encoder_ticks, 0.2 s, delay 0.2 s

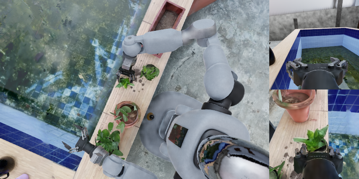R joints -40 43 -19 88 1 -12 -66, 392 -136 23, -5 58 -82, 100 8 0, 67. L joints 85 -77 -34 -116 -11 26 4, 542 229 203, 96 -13 -26, -14 -99 -1, 102. Camera 279 -39 1370, 3 -6 -100, -92 -39 0
1598,2542,1834,3054,2057,1911,1295,67,3015,1172,1658,725,1918,2339,2093,102

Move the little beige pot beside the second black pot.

1604,2530,1842,3080,2065,1891,1281,50,3015,1172,1658,725,1918,2339,2093,102
